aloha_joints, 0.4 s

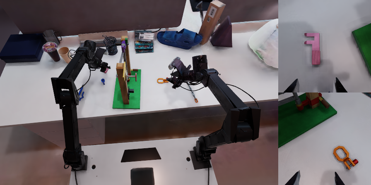R joints 0 80 61 -29 -36 -33, 367 -186 161, 50 60 -62, 75 -66 -4, 37. L joints -9 132 119 -53 8 17, 539 202 70, 35 -20 -91, -45 -89 2, 40. Camera -145 8 863, 52 -3 -85, -8 -100 -2
[-0.156, 2.299, 2.073, -0.926, 0.136, 0.297, 0.46, 0.005, 1.405, 1.063, -0.504, -0.637, -0.579, 0.42]

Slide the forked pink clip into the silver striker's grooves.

[-0.157, 2.345, 2.103, -0.930, 0.115, 0.333, 0.44, -0.145, 1.528, 0.921, -0.206, -0.429, -0.399, 0.44]
